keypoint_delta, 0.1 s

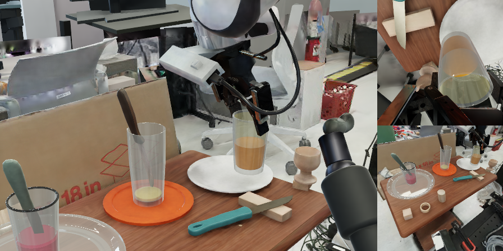R 108 310 847, 29 94 18, -52 0 86, 65. Camera 434, 0 35 94, 100 0 0

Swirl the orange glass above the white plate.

R507500527493500513507500488
